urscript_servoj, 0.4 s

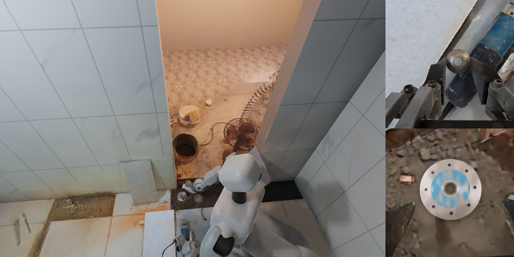R joints -34 53 -47 75 78 -18 29, 463 -190 12, 45 8 -89, 19 -98 1, 97. L joints 48 -23 49 -119 -72 14 -40, 267 199 134, 43 -16 -89, -35 -94 0, 27. Camera -31 517 1768, 35 -60 -72, -87 -50 0
servoj([-0.5991, 0.9185, -0.8142, 1.3102, 1.3636, -0.3120, 0.5094]) # right
rq_move(11) # right
servoj([0.8431, -0.4037, 0.8539, -2.0699, -1.2583, 0.2520, -0.7059]) # left
rq_move(187) # left

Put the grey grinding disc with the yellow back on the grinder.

servoj([-0.7214, 0.7931, -0.7826, 1.4733, 1.3264, -0.2607, 0.5370]) # right
rq_move(8) # right
rq_move(225) # left
